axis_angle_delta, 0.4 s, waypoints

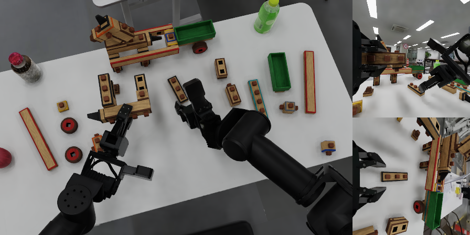R 561 -70 47, 69 15 -71, 21 -98 0, 50. L 535 110 164, 84 -55 -3, -5 -3 -100, 31. Camera 239 46 1045, 27 -7 -96, -25 -97 0

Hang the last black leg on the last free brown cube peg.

right position: 2.6 0.6 -2.8; rotation: -0.19 0.08 0.98 0.1; gripper: 5.0
left position: 0.0 0.0 0.0; gripper: 0.0
